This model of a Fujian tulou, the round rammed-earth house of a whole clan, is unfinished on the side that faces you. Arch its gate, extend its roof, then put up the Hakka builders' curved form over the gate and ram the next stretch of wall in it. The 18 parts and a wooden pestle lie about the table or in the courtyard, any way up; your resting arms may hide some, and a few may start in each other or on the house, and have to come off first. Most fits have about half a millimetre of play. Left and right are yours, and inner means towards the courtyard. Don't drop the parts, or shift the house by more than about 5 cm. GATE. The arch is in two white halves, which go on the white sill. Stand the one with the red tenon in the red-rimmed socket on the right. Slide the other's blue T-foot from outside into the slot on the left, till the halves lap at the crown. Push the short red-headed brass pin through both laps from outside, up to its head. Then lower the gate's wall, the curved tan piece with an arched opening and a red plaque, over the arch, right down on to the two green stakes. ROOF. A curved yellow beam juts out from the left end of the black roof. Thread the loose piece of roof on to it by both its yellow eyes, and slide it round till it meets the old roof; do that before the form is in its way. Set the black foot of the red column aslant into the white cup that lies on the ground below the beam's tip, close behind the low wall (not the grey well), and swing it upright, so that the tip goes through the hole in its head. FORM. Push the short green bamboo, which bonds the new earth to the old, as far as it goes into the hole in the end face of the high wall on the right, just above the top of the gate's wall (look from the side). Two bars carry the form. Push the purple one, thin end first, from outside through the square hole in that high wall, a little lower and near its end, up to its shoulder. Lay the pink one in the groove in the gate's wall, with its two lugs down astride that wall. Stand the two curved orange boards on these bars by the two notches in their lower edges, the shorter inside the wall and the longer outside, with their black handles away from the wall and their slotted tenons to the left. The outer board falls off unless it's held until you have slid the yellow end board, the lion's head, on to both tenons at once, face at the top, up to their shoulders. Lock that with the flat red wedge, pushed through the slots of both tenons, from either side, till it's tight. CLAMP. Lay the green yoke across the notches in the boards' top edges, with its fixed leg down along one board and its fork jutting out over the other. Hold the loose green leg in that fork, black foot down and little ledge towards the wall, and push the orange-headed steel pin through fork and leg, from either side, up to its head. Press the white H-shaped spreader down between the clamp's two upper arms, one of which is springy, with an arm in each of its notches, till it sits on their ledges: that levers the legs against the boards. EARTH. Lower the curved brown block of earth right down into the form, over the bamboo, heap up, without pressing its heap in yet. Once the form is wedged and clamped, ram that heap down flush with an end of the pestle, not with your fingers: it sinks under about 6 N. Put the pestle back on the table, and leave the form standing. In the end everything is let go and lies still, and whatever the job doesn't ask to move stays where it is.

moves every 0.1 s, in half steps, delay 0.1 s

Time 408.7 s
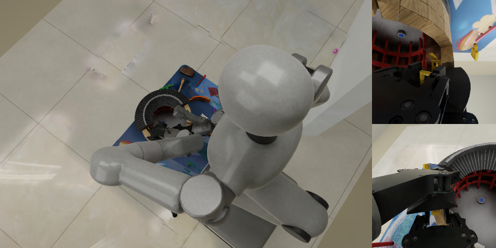C573 R478823337415553495514531594027e608760359 L461818343440570538448502415007e452719289

R498498500500502500479 L501506492
R498498502500502500486 L501506492
R498498502500502500486 L501506492
R498498502500500500486 L501506492
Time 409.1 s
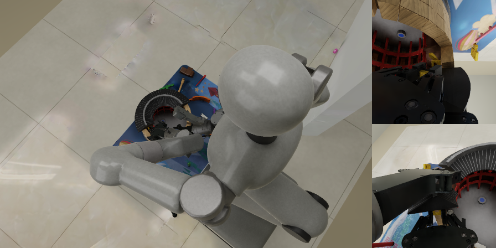C573 R478823337415553495514531594015e608760358 L461818343440570538448502415007e452719289

L501506492
L501506492
L501506492
L501506492
L501504492
L501504492
L501506492
L501506492
L501506492
L501506492
L501504492
L501504492
L501506492
L501504496498500500514
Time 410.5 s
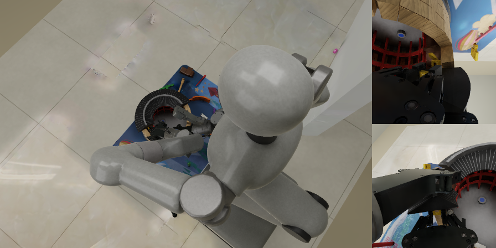C573 R478823337415553495514531594015e608760358 L461818343440570538448502415007e452718289

L502502500500500500510
L505478491500500500507
L507454481
R515490491 L515438469497490480500e465458449
